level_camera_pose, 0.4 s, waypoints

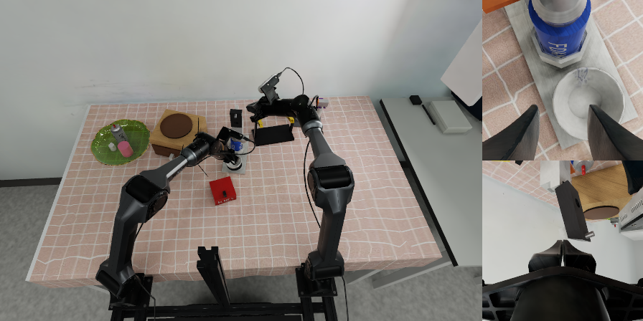R 35 696 691, -69 52 50, -60 -1 -80, 0. L -54 870 604, 22 89 40, 87 0 -48, 36. Camera 950, 0 83 55, 100 0 0
R509674423431552550440499420000 L486717401522589540587500452036

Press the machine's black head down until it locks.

R503680423430551550442500419000 L465701409524588541587500450000
